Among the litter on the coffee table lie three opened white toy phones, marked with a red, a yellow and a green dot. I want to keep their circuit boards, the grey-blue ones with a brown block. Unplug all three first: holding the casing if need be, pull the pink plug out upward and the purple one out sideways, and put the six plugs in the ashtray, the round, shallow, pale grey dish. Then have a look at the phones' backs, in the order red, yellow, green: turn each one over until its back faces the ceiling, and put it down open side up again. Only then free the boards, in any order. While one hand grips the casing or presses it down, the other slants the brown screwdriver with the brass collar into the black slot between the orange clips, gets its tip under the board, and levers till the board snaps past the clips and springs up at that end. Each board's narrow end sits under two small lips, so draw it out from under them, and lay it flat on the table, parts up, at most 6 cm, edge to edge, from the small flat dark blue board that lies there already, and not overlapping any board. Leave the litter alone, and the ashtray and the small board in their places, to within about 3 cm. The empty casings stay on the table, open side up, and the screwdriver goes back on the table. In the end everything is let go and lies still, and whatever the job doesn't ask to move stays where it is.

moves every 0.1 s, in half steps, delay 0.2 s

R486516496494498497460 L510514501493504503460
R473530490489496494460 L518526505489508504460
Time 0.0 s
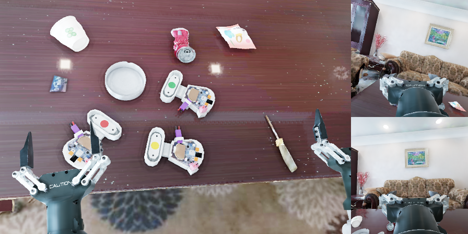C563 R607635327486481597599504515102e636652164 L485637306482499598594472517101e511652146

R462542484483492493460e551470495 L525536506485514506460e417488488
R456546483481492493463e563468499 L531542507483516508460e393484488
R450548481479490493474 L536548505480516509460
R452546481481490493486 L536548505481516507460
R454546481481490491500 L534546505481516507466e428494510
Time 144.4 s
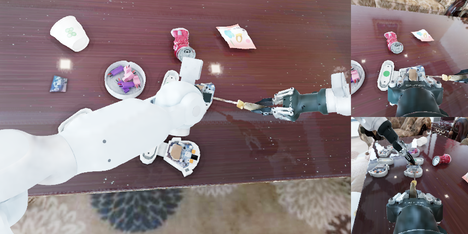C563 R600708356423561516522502598020e673622270 L563704369534575557594474479025e464628276

R498462502501498496490 L499494504
R500470502 L499494504
R500476502500500498490 L499492504
R500478502501500496490 L499492504
R497476504 L499494504
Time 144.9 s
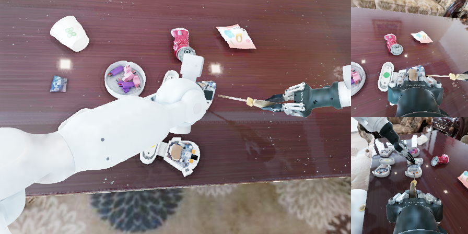C563 R603701355426566515522503597020e677616267 L563702369534575557594474479025e463627276

R495474505
R497476504500500498490
R497480504
R495484505
R497492504
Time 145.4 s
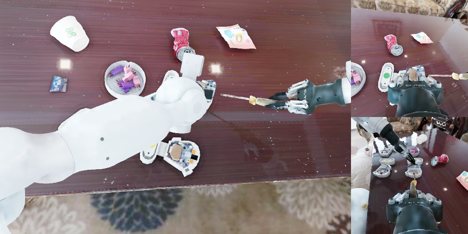C563 R603698355428568515522502597020e678614267 L563702369534575557594474479025e463627276

R497492504
R497492504
R497492504
R498494502
R498496502
R498496502
R500496502
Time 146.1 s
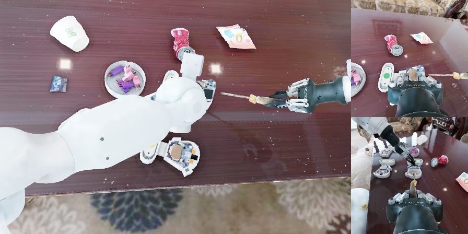C563 R603697355428568515522502598020e679614267 L563702369534575557594474479025e463627276

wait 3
L478500499500496502490
L456498498499492504490
L440498497499488506490
L438496495499488506490
L436496495499488506490
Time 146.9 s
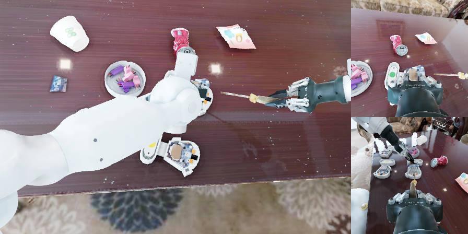C563 R603696355428568515522502598020e679614267 L555702370529576559596476484025e459626273

L434496494499486506490
L434496494499486504490
L436498493499486504490
L434502492499486506490
L437504491499488506490
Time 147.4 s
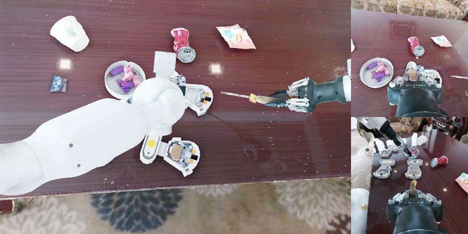C563 R603696355428568515522502598020e679614267 L539700370518577561598480495025e453625269

L432504492499488506490
L432504492499486506490
L434506492499486506490
L434508492499486504490
L432510492499486506490
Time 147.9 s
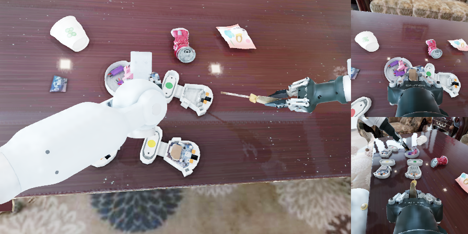C563 R603696355428568515522502598020e679614267 L520701369505577563599486509025e446623264

L432512492497486506490
L437516491497488506490
L432518492499486506490
L430524492499486506490
L432528492499486506490
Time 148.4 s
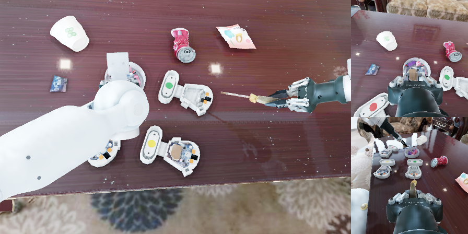C563 R603696355428568515522502598020e679614267 L505702368495578563598490520025e443622260

L434536492499486508490
L441544491497486508490
L453554491497486506490
L464556495499488506490
L485540494497494504490
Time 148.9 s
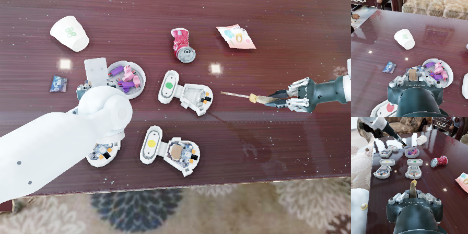C563 R603696355428568515522502598020e679614267 L489709368483577561595495532025e441623257

L495526495498496502490
L500522498500496502490
L503520496
L501514494
L501508496498500502516
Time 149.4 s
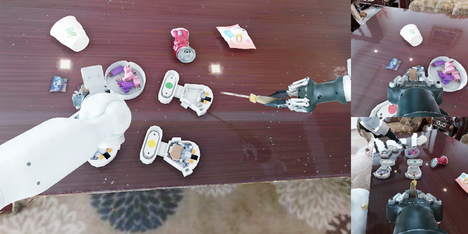C563 R603696355428568515522502598020e679614267 L486717368478577560593497538025e444627258

L503508496498500502516
L503508496498500500514
L503508494498500500505
L501506496
L501504496
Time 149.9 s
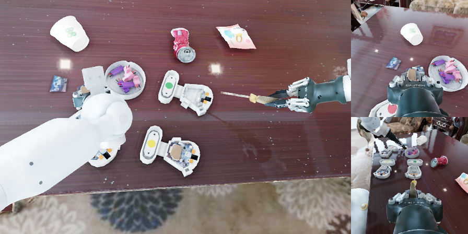C563 R603696355428568515522502598020e679614267 L485718368477577560592498538039e444627258

hold
L503482494
L503462490
L505450497
L504450501
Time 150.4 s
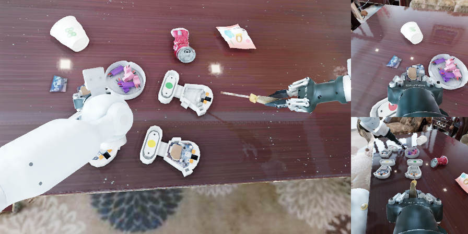C563 R603696355428568515522502598020e679614267 L486717366477578559592499538040e444627258

L502470500
L500486502
L498494502
L498494502
L498496502
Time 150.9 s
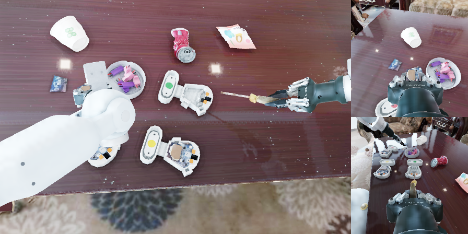C563 R603696355428568515522502598020e679614267 L487710366477577559593498538040e442624257

L498496502
hold
hold
hold
hold
R494498487505496495490 L516500486500508500460
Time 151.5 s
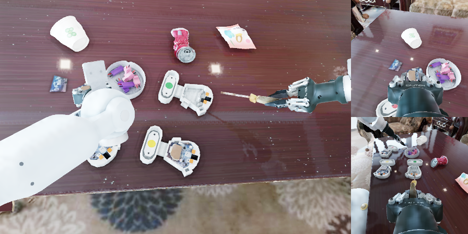C563 R603696355428568515522502598020e679613267 L486709366477577559592498538040e441624257

R490498474511492492490 L532498472502516500460
R482494457514488488490 L547500456502522500471
R479494448516486486490 L554504447500524500491
R478492444516486486490 L554502445498524500500
R478492442516486486490 L554500445498524500500
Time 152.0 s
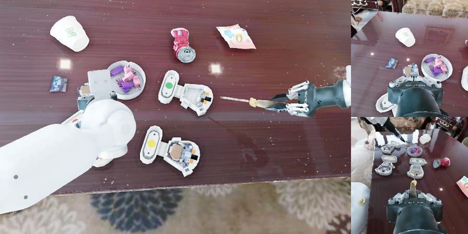C563 R602695351432571517517492598020e682611263 L492708360483576563596498528000e439623254

R476492442516486486490 L554500445500524498500
R476492442516486486490 L554500445500524498500
R476492442516484486490 L553502443500524500500
R478492442516484486490 L554500445500524500500
R478492442516486486490 L555502443498524500500
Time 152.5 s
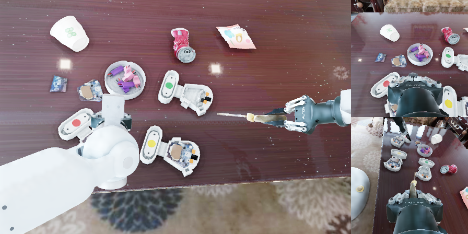C563 R599693339440577522503475597020e688605254 L505707347497576565600498507000e435621249

R478492444516486486490 L554500445500524500500
R476492444516486486490 L554502445500524500500
R476494444516486486490 L557504444498524500500
R474496442516486488490 L556504448500524500500
R476498446514488488490 L552506451500524498500
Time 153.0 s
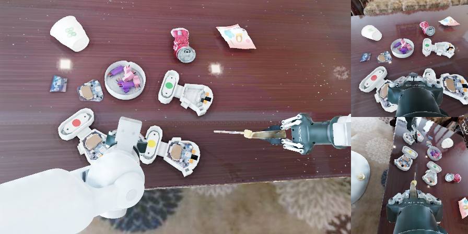C563 R595691326448581529487459590020e691601247 L520706333512575565599498484000e432619245

R481500461509492491490 L533508464498516500500
R482500471507492495490e501506490 L526506473498510500500
R490504474507494493490 L530506476500512500500
R488504474507494495490 L532506474500512500500
R487502478507494497490 L526508475500510500500
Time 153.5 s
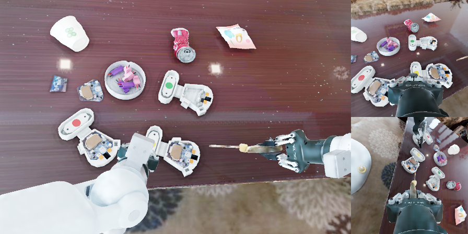C563 R592691318452582532477453585020e692600244 L528706326520575563596498472000e432619245

R492502485505496497490 L521506483500508500500
R494502487 L516508484498506500500
R496502489503498496490 L516506486498506500500
R496504487 L518506486498506500500
R494504487503498496490 L518504486500506500500
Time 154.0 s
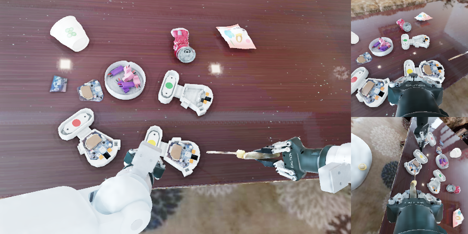C563 R590691315454582535472450582020e693600243 L533707321524575562594498465000e432619245

R494504489505496497490 L518504486500506498500
R493502491 L514506488
R495502493 L507506491
R499502496 L505504495
L505504495
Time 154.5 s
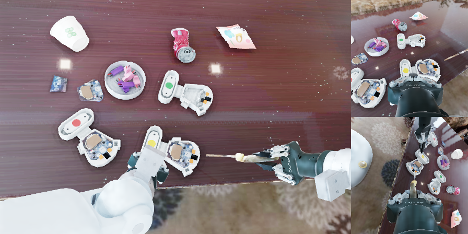C563 R590692313455582536470448580020e693600243 L535707320527574561593498462000e433620245

L505504495
L505504495
L503502496
hold
hold
R489512504498500498490 L510514516
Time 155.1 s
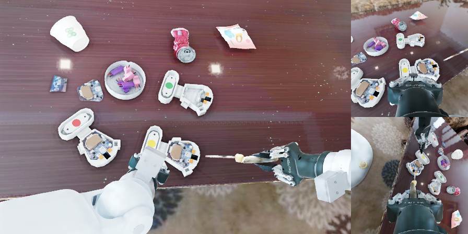C563 R589692313455582536470448580020e692600243 L535707319527575561592498462000e433620246

R479524507499500496490 L518526531
R475530508499500496490 L517534539
R477530507 L511534536
R481526505 L503530519
R485524506 L495526503500500502500
R487524508 L494516499
